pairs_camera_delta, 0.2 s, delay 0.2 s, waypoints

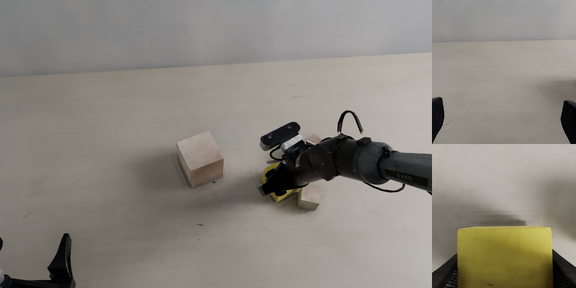R 144 72 747, -20 24 95, 86 -42 29, 59. L -284 154 525, -4 -66 75, 100 -1 4, 100. Camera 710, 0 -55 -84

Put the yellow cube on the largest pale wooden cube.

R: position x=-54 y=-63 z=-66 rotation rx=+0.5 ry=-3.3 rz=-4.6 grip=-11
